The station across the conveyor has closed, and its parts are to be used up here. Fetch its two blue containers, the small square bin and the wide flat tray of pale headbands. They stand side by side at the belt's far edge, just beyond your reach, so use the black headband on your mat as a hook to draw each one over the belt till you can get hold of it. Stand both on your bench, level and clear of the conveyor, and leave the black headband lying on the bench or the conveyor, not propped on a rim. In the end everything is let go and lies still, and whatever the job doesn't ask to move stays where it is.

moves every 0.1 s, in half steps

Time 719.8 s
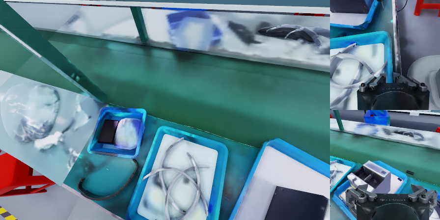C564 R596560180499559581600502500102e542522050 L483622199551586501466522409026e404498256

L502498504502500499520
L502500510502500499506
L501500508
L501500508
L502500504
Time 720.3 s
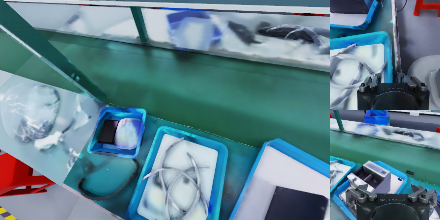C564 R596560180499559581600502500102e542522050 L483622200551586502465522409039e403497255

L499492503
L496484502
L488466503
L480454504500498500500
L463450526499496498500
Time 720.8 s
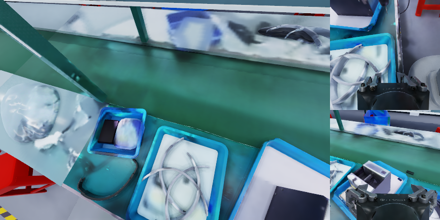C564 R596560180499559581600502500102e542522050 L481615202552586503467523408039e397490253

L448452543497496499500
L447464556498494501500
L452476552498494501500
L452482552498492501500
L453486556498492501500
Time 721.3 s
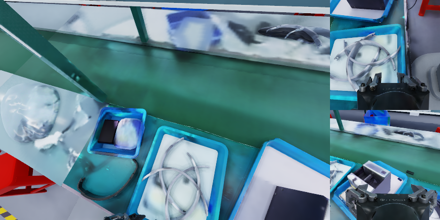C564 R596560180499559581600502500102e542522050 L468607215551586503471521406039e374476243

L452490558500492500500
L451494561500492500500e420488446
L471498535e448500467
L471498540500494500500
L460496546498494501500
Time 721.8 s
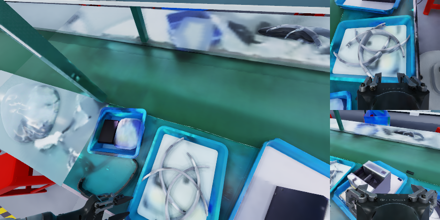C564 R596560180499559581600502500102e542522050 L458606226551586505476520405039e360472232

L449494561500492500500
L471496540
L470498538500494500495
L460498544497494499495
L449498561498492501500e463498461
